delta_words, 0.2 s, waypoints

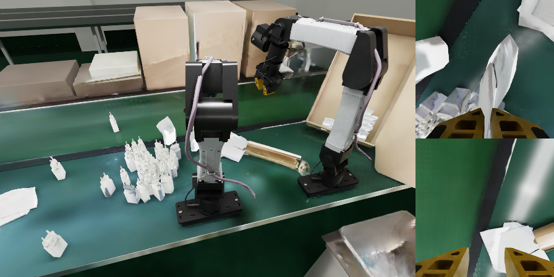R 217 397 764, -6 97 25, 47 25 -85, 27. L -44 477 623, -27 95 16, 77 31 -56, 1. Camera 613, 0 65 76, 100 0 0

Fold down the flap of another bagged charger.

R left 29 up 8 near 8 tipnear 2 ccw 5 tipleft 1 open 1 L right 6 down 2 near 19 tipaway 1 ccw 3 tipleft 1 close 1
